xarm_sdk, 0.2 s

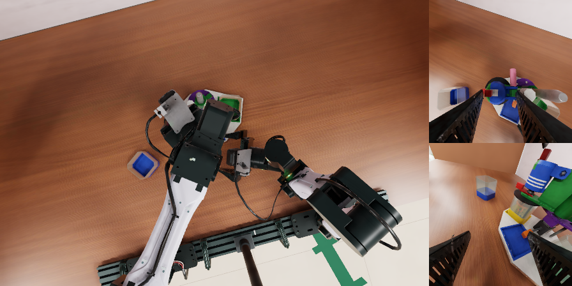R 267 3 61, 38 87 -32, 92 -33 21, 93. L 377 83 183, 59 26 -77, 40 -91 -1, 53. Camera 263 22 888, 4 -1 -100, -26 -97 0
right.set_servo_cartesian([267.4, 3.2, 60.5, 146.7, -67.3, 101.7])
right.set_gripper_position(845)
left.set_servo_cartesian([376.7, 82.7, 182.7, -179.6, -40.0, 23.6])
left.set_gripper_position(484)

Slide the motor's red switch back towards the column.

right.set_servo_cartesian([267.1, 3.2, 60.3, 146.6, -67.4, 101.8])
right.set_gripper_position(850)
left.set_servo_cartesian([374.3, 84.6, 173.8, -178.0, -39.3, 22.7])
left.set_gripper_position(490)
